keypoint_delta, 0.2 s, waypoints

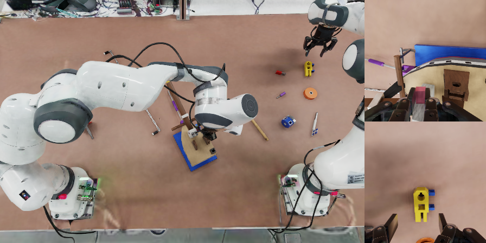R 683 947 714, 9 96 -28, 98 -14 -16, 63. L 66 885 289, -35 93 12, 42 27 -87, 15. Camera 1042, -1 94 34, 100 1 0

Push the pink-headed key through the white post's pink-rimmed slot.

R500500500504499499495500501 L500500500494496513506504487
